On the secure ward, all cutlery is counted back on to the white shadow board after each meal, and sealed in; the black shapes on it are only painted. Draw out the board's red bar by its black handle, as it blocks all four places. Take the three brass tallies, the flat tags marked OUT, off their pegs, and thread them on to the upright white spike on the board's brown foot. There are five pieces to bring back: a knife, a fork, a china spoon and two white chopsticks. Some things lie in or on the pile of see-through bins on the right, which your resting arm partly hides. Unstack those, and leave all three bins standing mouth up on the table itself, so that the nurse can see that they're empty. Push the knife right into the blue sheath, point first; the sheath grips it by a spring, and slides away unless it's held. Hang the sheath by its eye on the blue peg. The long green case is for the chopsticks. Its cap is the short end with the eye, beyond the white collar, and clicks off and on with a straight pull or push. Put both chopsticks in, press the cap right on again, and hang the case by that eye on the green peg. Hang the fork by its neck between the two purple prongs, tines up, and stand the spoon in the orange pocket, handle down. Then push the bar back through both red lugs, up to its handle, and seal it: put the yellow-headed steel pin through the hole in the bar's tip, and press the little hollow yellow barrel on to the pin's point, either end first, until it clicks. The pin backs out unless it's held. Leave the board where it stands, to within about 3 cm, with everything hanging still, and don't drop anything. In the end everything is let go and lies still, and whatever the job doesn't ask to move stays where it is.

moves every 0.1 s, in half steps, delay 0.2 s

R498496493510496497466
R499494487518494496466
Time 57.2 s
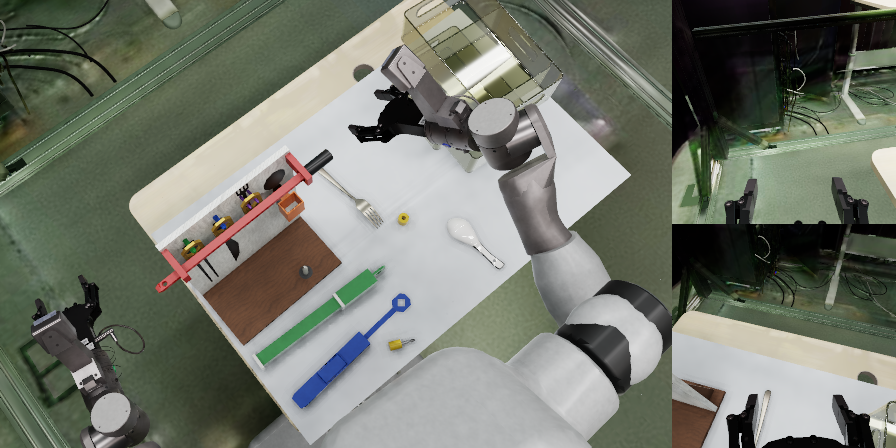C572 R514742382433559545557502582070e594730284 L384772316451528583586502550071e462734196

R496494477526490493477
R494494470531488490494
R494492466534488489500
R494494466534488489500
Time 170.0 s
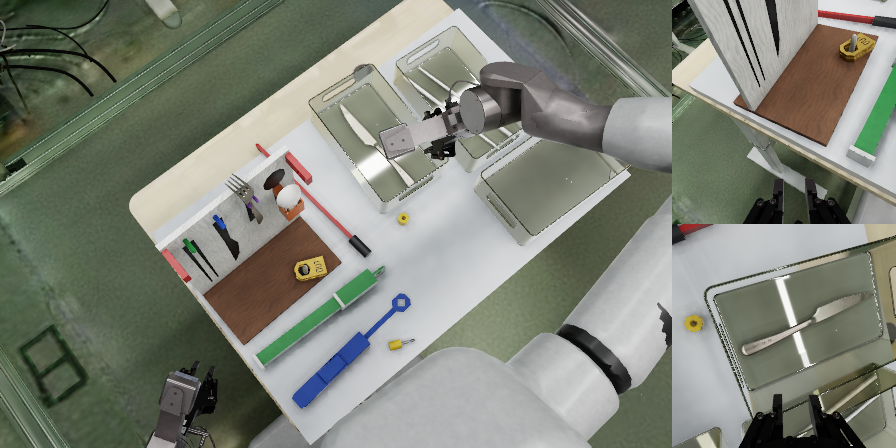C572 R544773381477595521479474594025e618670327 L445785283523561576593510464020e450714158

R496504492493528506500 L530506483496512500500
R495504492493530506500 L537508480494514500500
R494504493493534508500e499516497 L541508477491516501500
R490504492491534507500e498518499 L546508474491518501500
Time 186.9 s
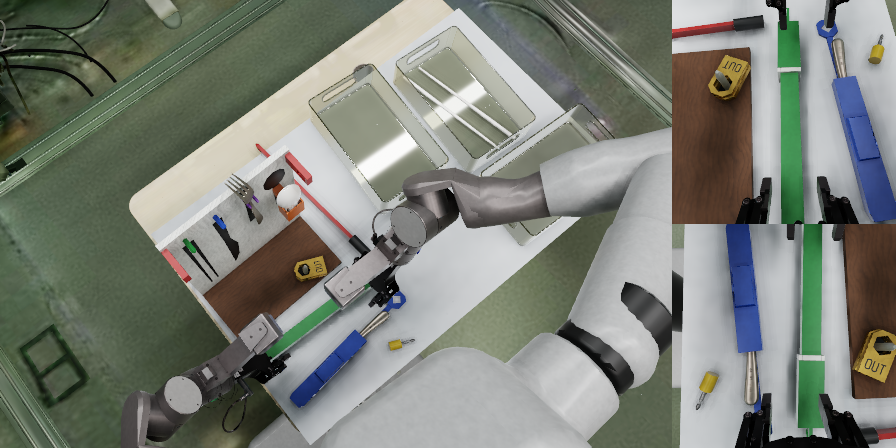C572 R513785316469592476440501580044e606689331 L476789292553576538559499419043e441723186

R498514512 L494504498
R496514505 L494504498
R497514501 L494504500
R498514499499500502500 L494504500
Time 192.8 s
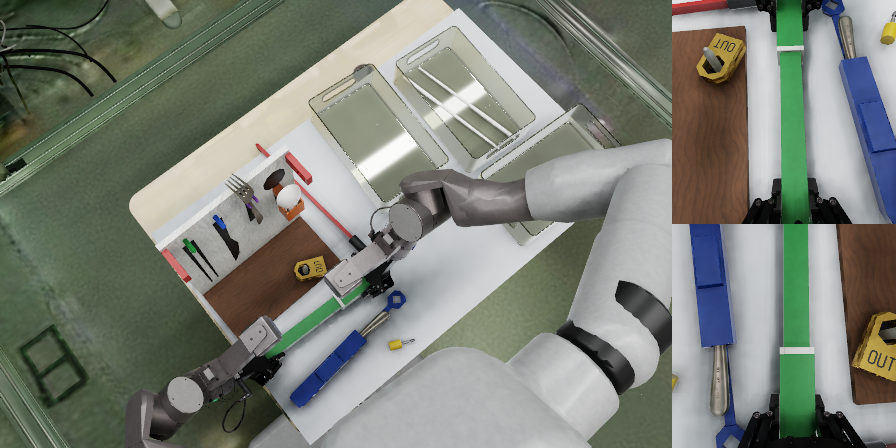C572 R512798320467591475441500581030e603694330 L474798292553577537558499419023e442725188

R559500535
R568498530
R574496525
R573496523
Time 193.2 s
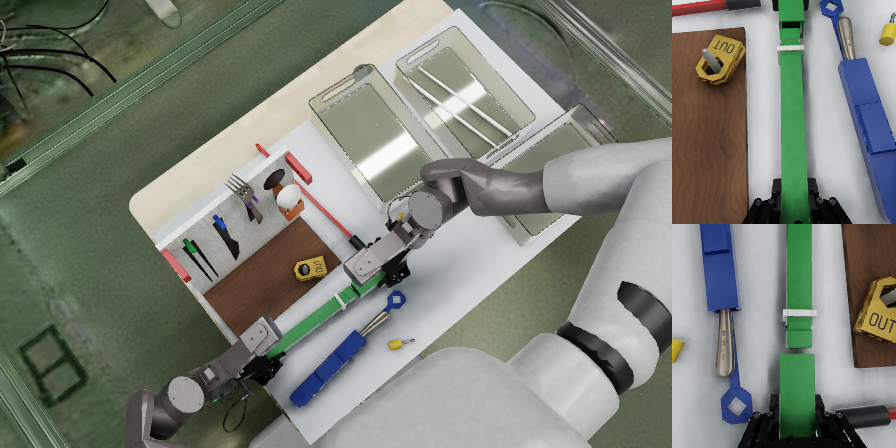C572 R523798325467591475441500581030e608689329 L475798292553576536558498419023e442725188

R571494520
R574494519
R578496521
R571498520
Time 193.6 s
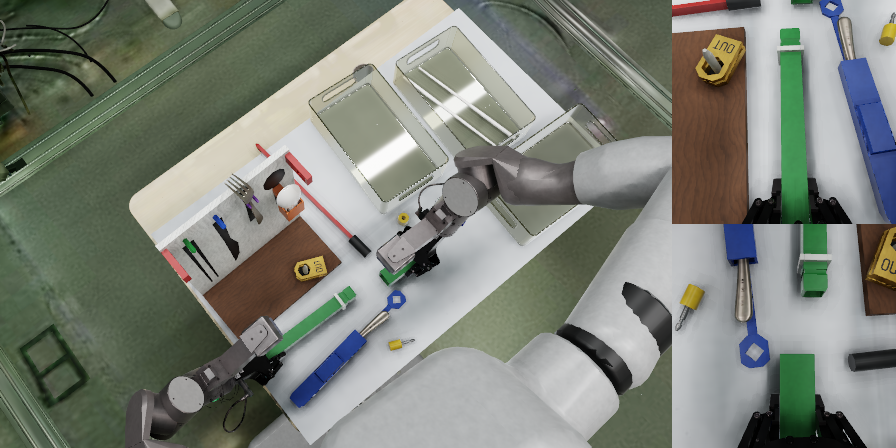C572 R536797330466591475441500581030e615682327 L475798292553576536558498419023e442725188

R562500517
R549500512
R540500508
R533500508
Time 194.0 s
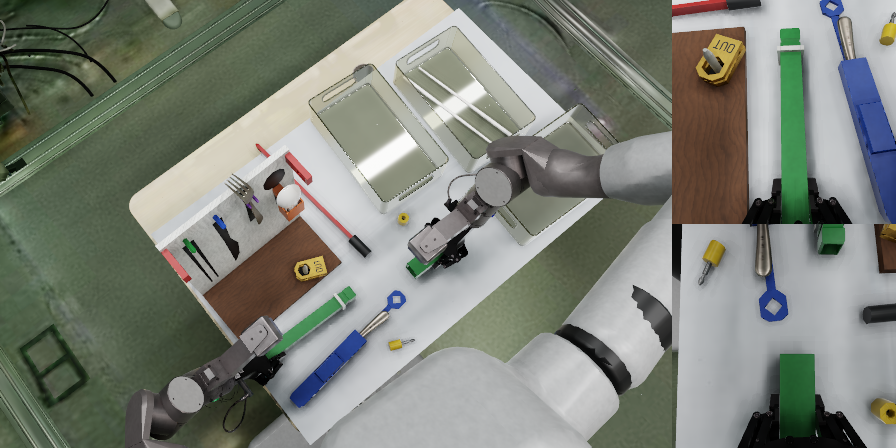C572 R548796333467591475441500581030e619676325 L475798292553576536558499419023e442725188

R523500507
R518504504
R515506501
R517510500
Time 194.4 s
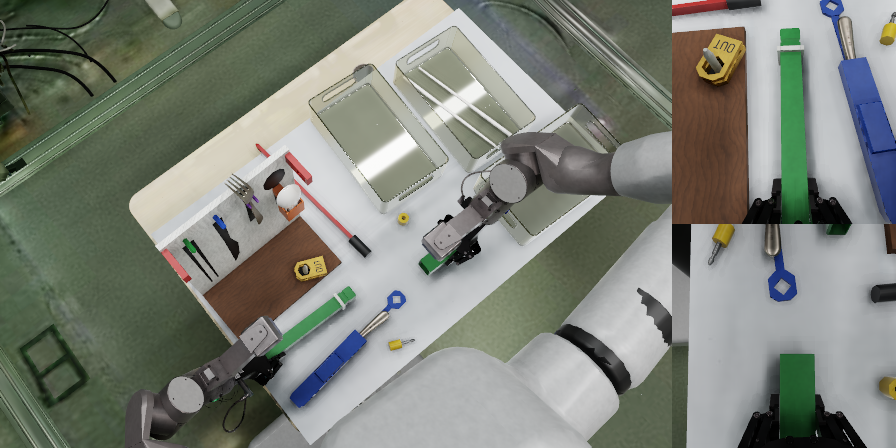C572 R552796334467591476441500581030e620674324 L474798292553577536558499419023e442725188

R517510500
R517510500
R515508499
R511506500
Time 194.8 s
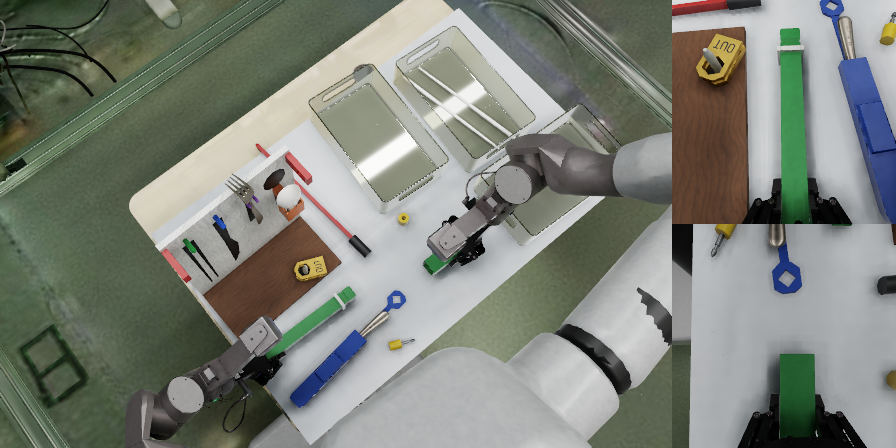C572 R554798333467591476441500581030e620674324 L474798292553577536558499419023e442725188

R506502502
hold
hold
hold
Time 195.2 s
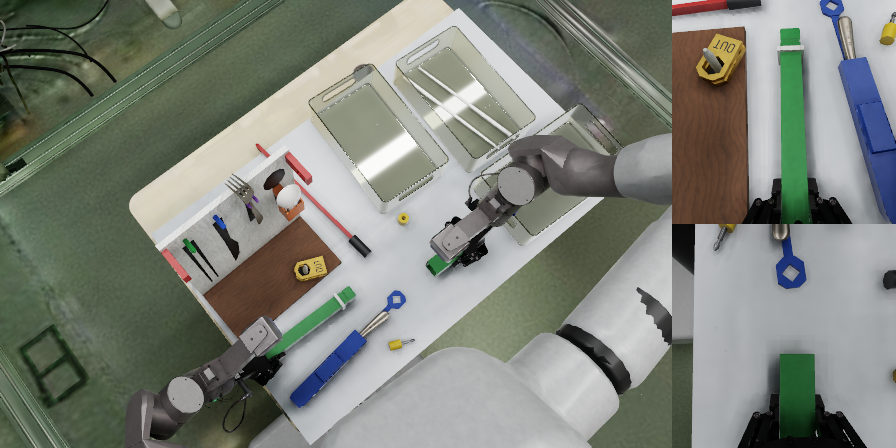C572 R555798333467591476441500581030e620675324 L474798292553577536558499419023e442725188

R502500501500500500514
R502500501500500500509
R502500501500500500508
hold
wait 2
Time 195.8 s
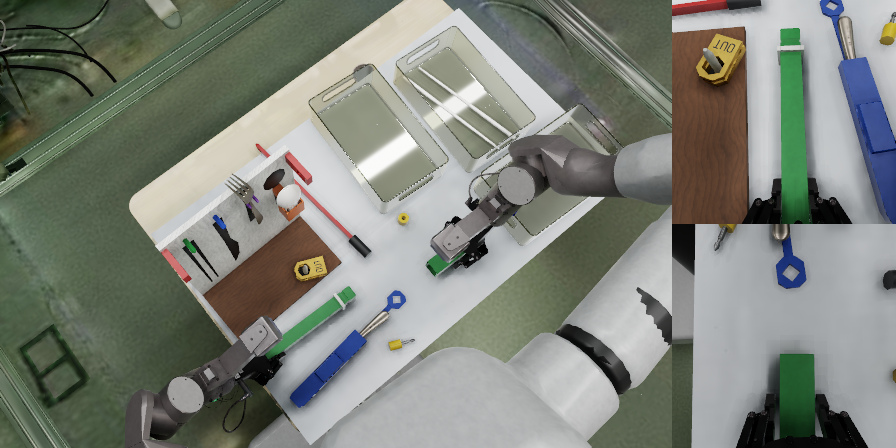C572 R555798333467591476441500581038e621673324 L474798292553577536558499419023e442725188

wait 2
R502472501
R500442500
R485442518494512493500
R475460533488520487500
R469480537489518489500
R472492534491516490500
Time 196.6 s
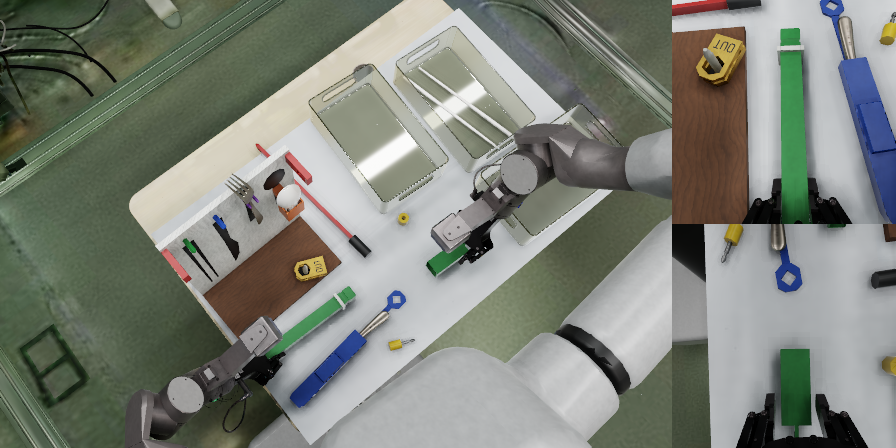C572 R555790335471592472448509585038e621671323 L474798292553577536558499419023e442725188

R478496535492522488500
R479492544492528486500
R488484549496530488500
R493478553498534489500
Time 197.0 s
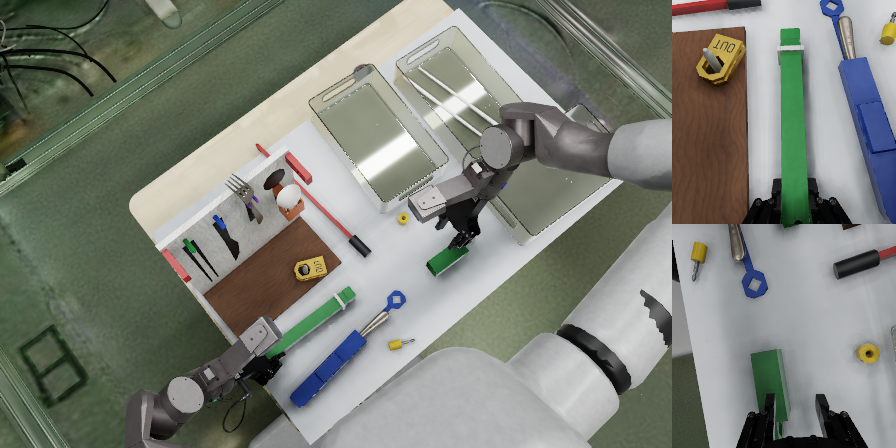C572 R552789342476592470463520591038e619674325 L474798292553577536558499419023e442725188

R502476546502530490500
R505478538505524493500
R510476536505524491500
R512474541505526491500
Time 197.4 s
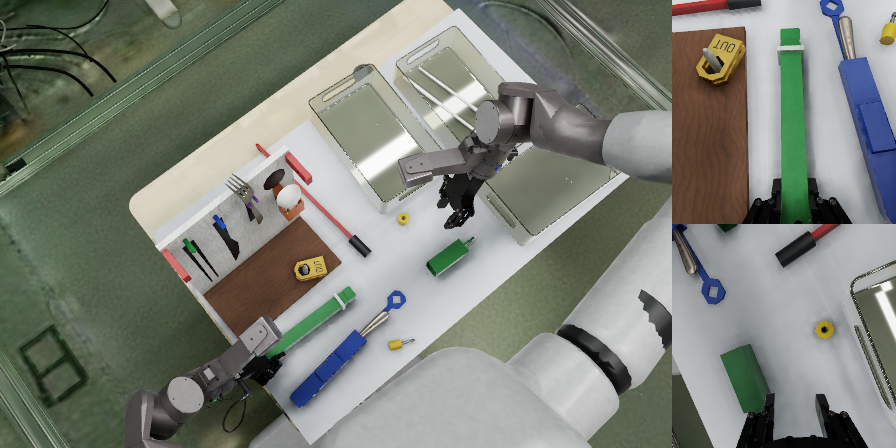C572 R553785351477594476485521597038e618674326 L474798292553577536558499419023e442725188

R516468553506530489500
R523468560507532486500
R513476545505520491500
R514480544505516491500
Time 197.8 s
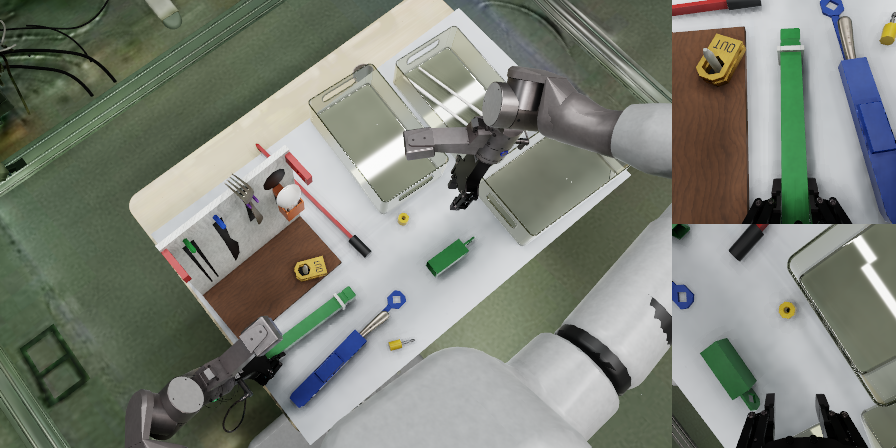C572 R558780360482597483508518598038e620672325 L474798292553577536558499419023e442725188

R522478551506520489500
R521478557506520489500
R523480553504518489500
R528486557505522487500
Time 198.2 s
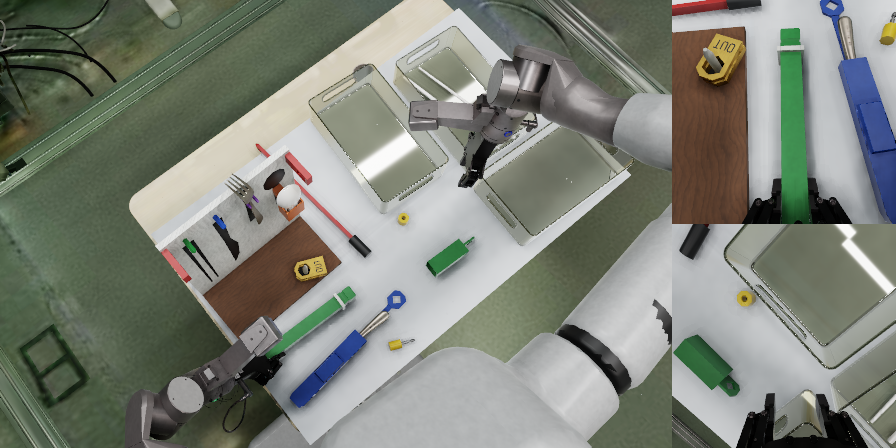C572 R563776369488599489522514597038e619672326 L474798292553577536558499419023e442725188

R532488563506528485500
R520492544504520491500
R519498539502522490500
R531504544500530487500
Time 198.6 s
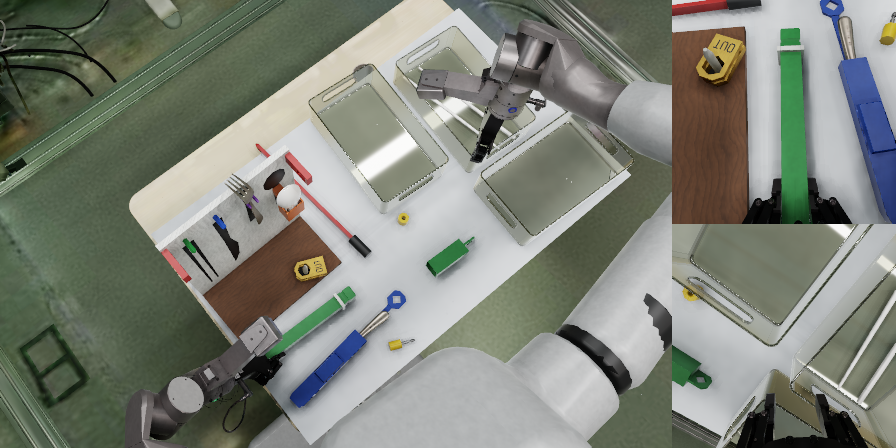C572 R569774379496600493538509592038e616674328 L474798292553577536558499419023e442725188

R535510549503536486500
R536514547502536488500
R529534536500532489500
R526550533502528490500
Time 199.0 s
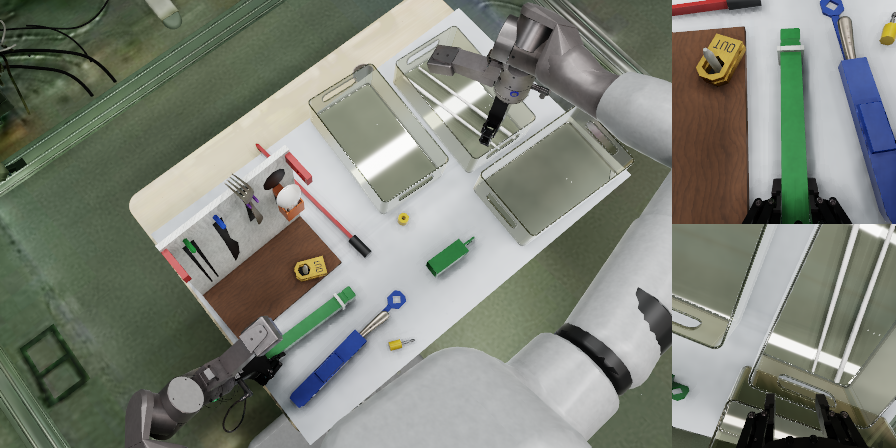C572 R577776387504600493559503581038e612678330 L474798292553577536558499419023e442725188

R511538517500516496500
R501538503498506499500
R497544501
R497546497
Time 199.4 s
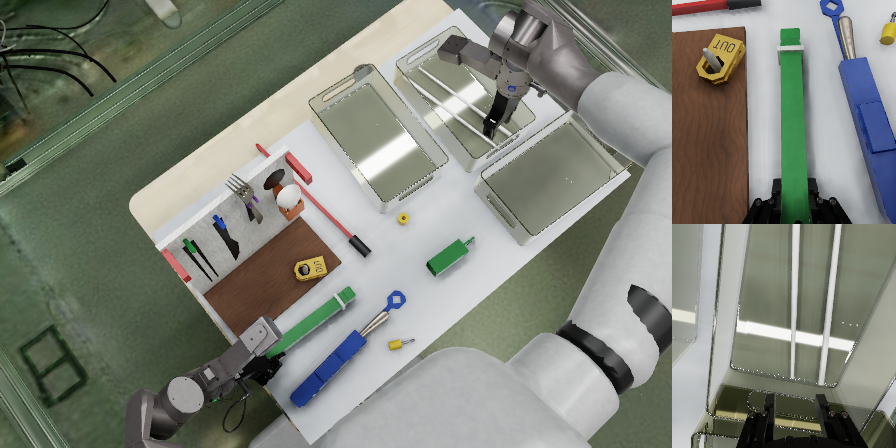C572 R581784392508599493569500573038e607684332 L474798292553577536558499419023e442725188

R497528497
R499522497
R496524499
R497524497
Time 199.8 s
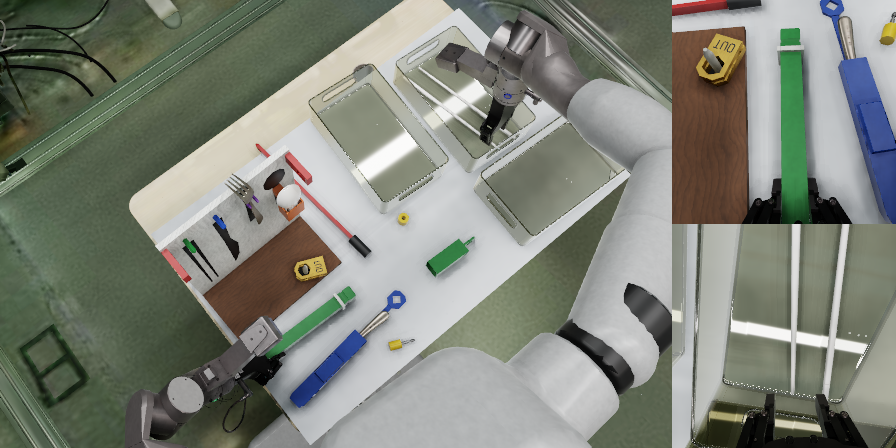C572 R581791392508599493569500573038e604687333 L474798292553577536558499419023e442725188

R496520499
R498516499
R499516497
R499516497
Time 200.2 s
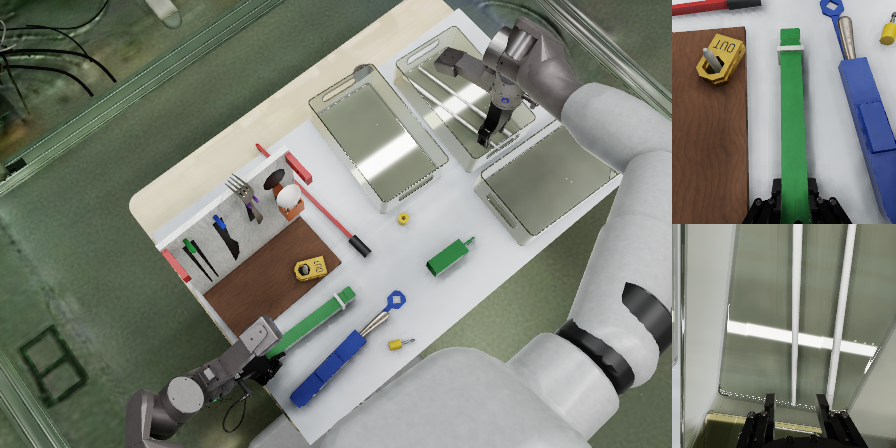C572 R581794392507599493569500573038e602689333 L474798292553577536558499419023e442725188

R499516497
R498512499
R498506499
hold
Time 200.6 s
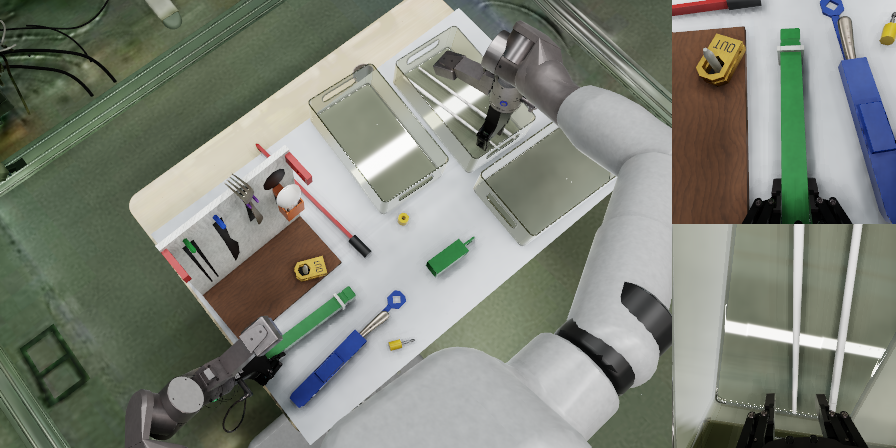C572 R581797392507599493569500573038e601690333 L474798292553577536558499419023e442725188

hold
hold
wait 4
R500502500500500500475
R503506499500500500475
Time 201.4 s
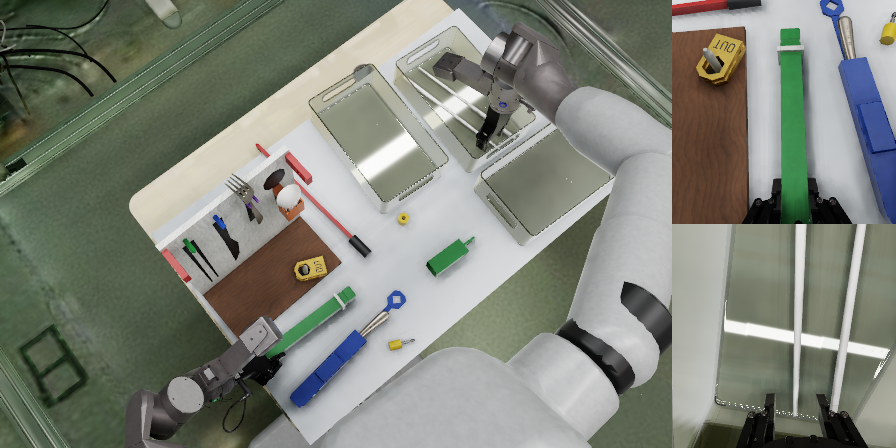C572 R581797392507599493569500573038e601691333 L474798292553577536558499419023e442725188

R503510499500500500483
R505510498
R505512498497500501500
R505512498
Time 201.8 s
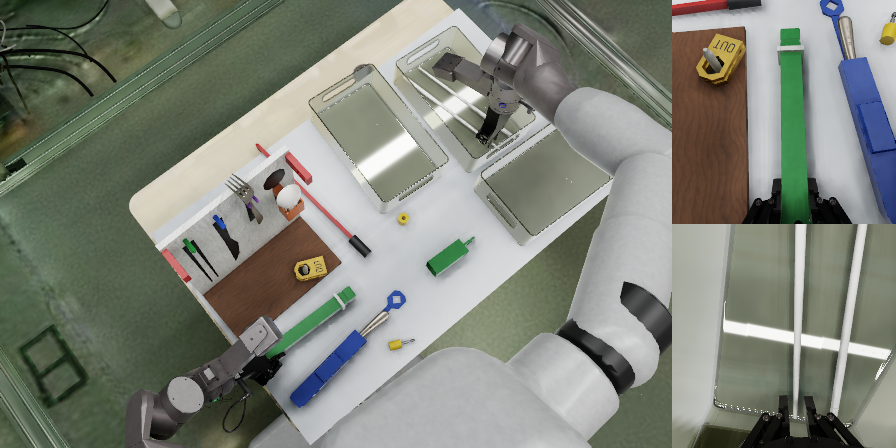C572 R580798392507599493569500573014e600691333 L474798292553577536558499419023e442725188

R502510501
R500500500
R500500500500500500500
R501498498
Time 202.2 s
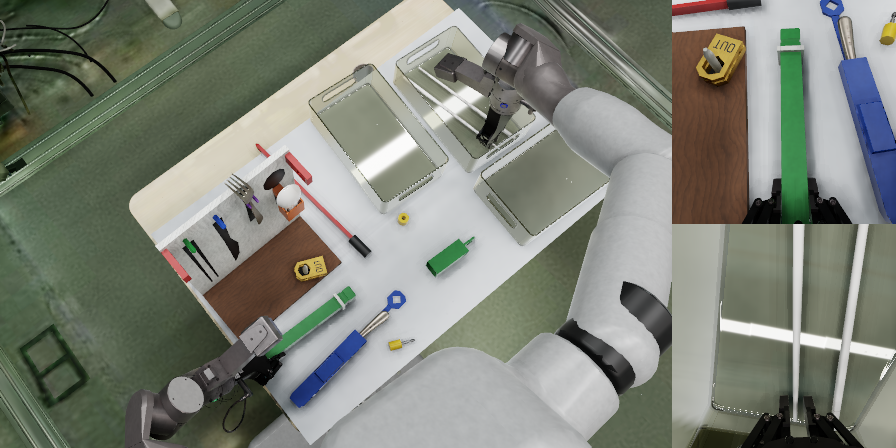C572 R581799392506599491569502572013e599692333 L474798292553577536558499419023e442725188

hold
hold
hold
R503502499500500500487
R504504500500500500487
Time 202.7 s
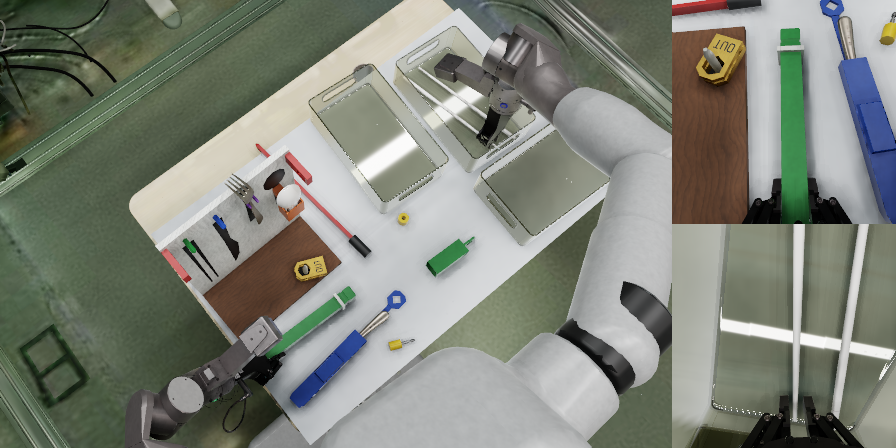C572 R581799392506599491569502572013e599692333 L474798292553577536558499419023e442725188

R503502499500500500495
hold
hold
hold
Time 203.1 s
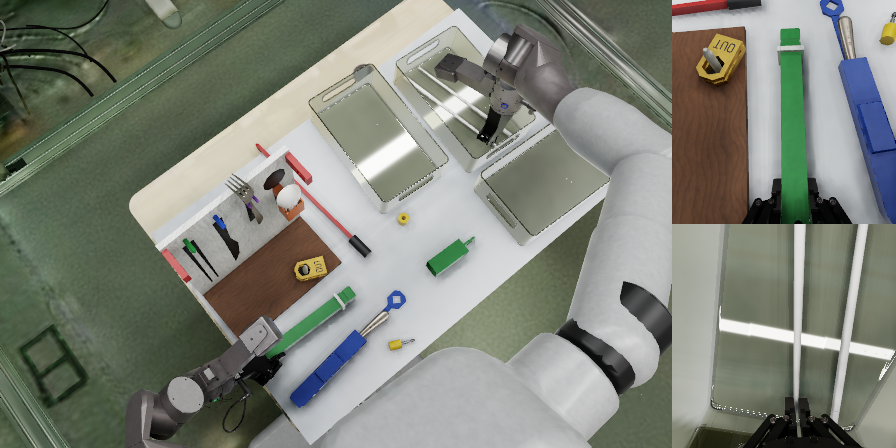C572 R581799392506599491569502572004e602690332 L474798292553577536558499419023e442725188

R500480500508500507498
R500458500515500516498
R506418502517500517498
R506394500514500514498
R496392494511492511498
R492402486509484505498
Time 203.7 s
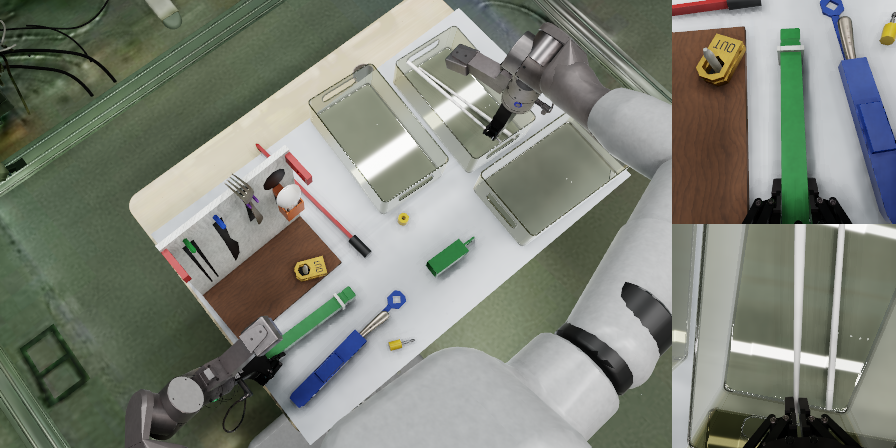C572 R580785392494600502569503572004e613682328 L474798292553577536558499419023e442725188

R482442478504478501498
R479476477501476498498
R474500473500474496498
R474502473501474496498
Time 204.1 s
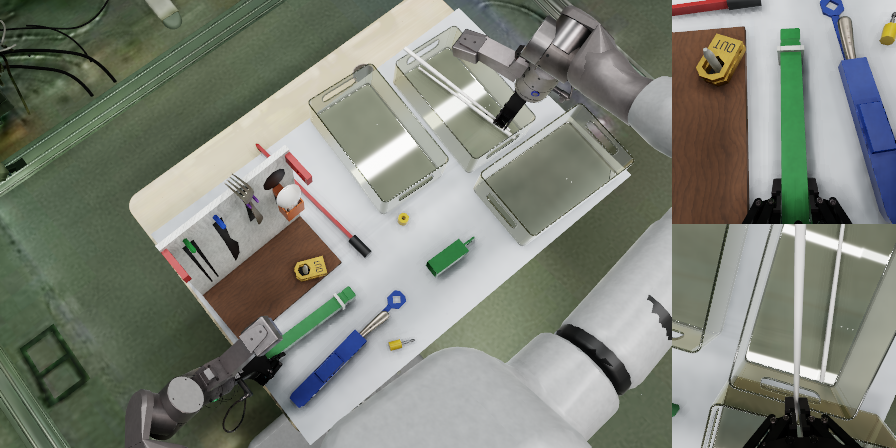C572 R578773388493600504559501581004e620672325 L474798292553577536558499419023e442725188

R470504465500470496498
R469504458500466496498
R470502465500470496498
R479502471500476496498
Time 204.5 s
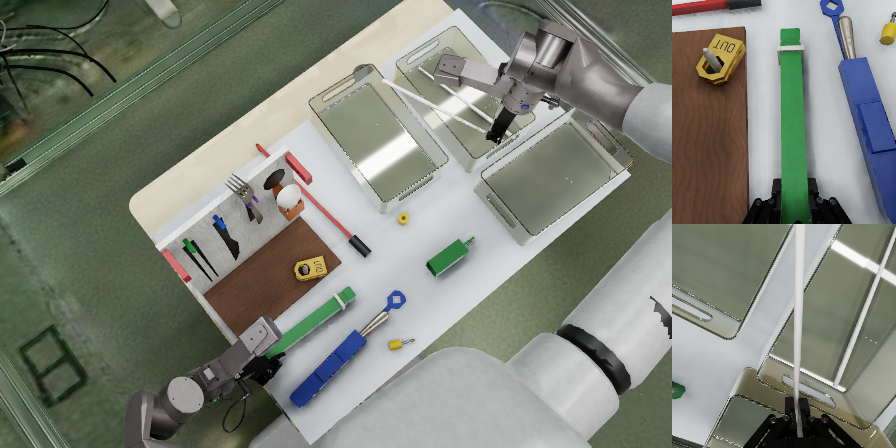C572 R573774381496600503541499591004e620671325 L474798292553577536558499419023e442725188

R479502471500474496498
R475502463497470497498
R474502460497468497498
R475502459500468496498
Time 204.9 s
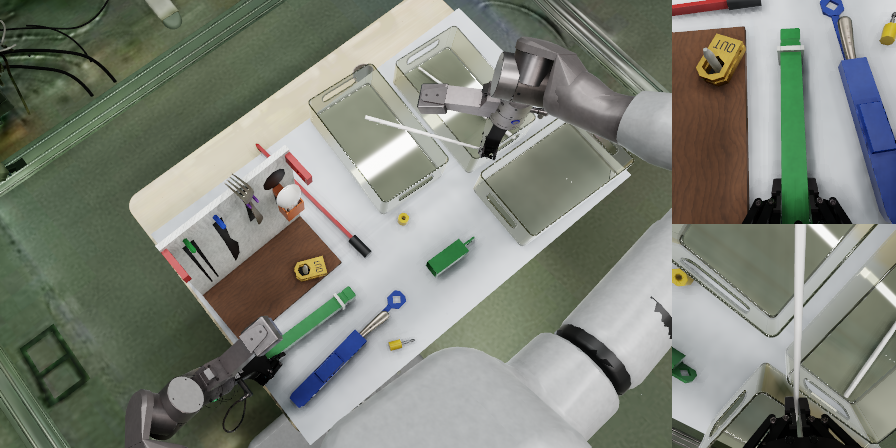C572 R569774375500600501523499597004e620671325 L474798292553577536558499419023e442725188

R479502464500472496498
R483500470499478497498
R484500468500474496498
R482500457498466493498
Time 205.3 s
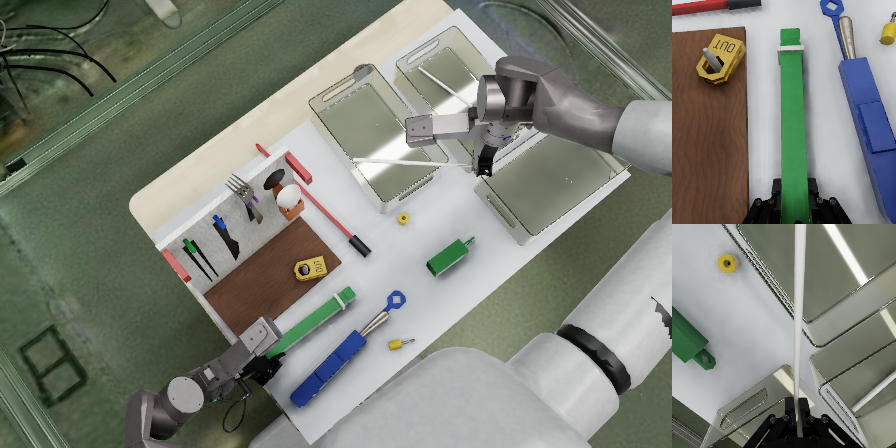C572 R566775368503600501503499600004e620671325 L474798292553577536558499419023e442725188

R482500457498468495498
R482500461497472497498
R487502467498476495498
R488504470500476496498
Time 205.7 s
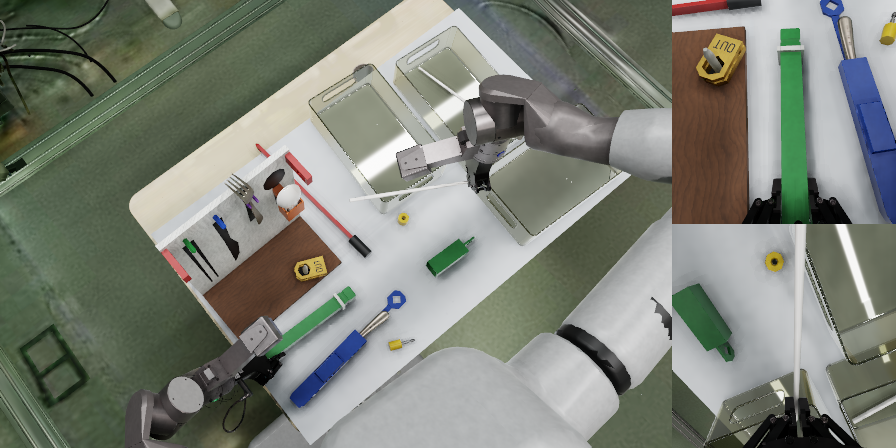C572 R564775360508600501482501598004e620672325 L474798292553577536558499419023e442725188

R485526471499470497498
R487546472499464497498
R490562475497466497498
R495562485498474499498
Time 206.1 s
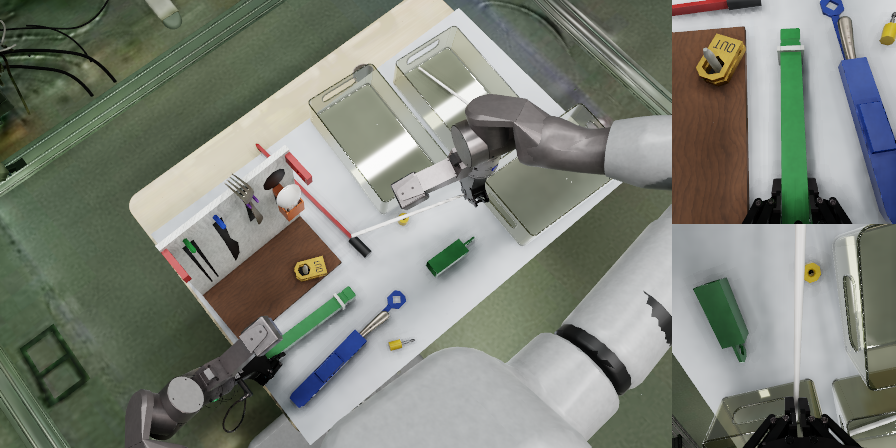C572 R561779355510599503461501592004e619674325 L474798292553577536558499419023e442725188

R496556494498480499498
R500542496498484499498
R494532493500490500498
R492526493
